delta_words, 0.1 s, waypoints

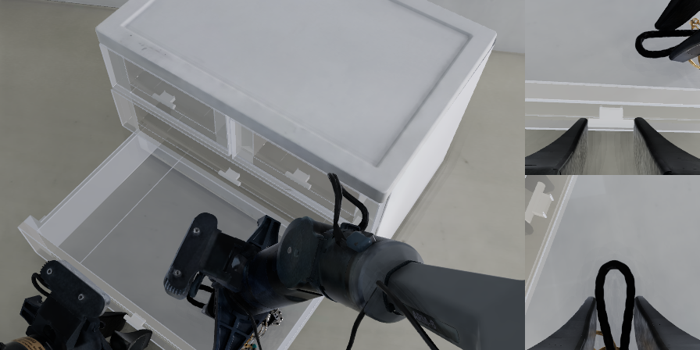R -50 666 258, -45 87 18, 32 -3 95, 24. L -146 669 222, 47 73 50, 81 -12 -57, 29. Camera 710, 0 84 54, 100 0 0

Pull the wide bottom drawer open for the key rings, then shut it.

R right 4 down 11 near 5 tipnear 1 ccw 1 tipright 1 close 24 L right 4 cw 1 tipright 1 close 10
